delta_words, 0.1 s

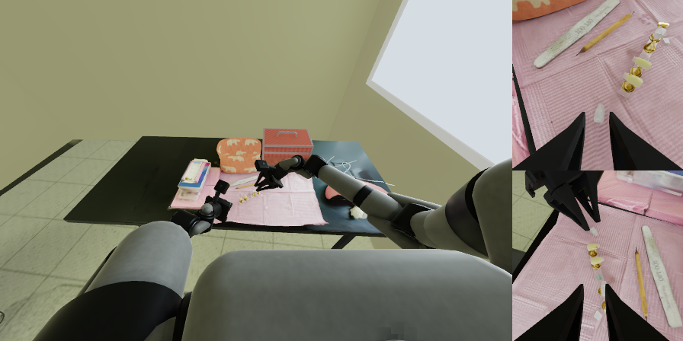R 5 521 411, -74 65 -18, -28 -5 96, 21. L -120 577 367, 35 66 66, 88 0 -47, 24. Base. Camera 600, 0 72 70, 100 0 0

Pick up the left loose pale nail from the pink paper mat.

R right 14 down 7 near 25 tipnear 3 cw 10 tipleft 8 open 1 L right 0 tipaway 0 open 1 B500500500
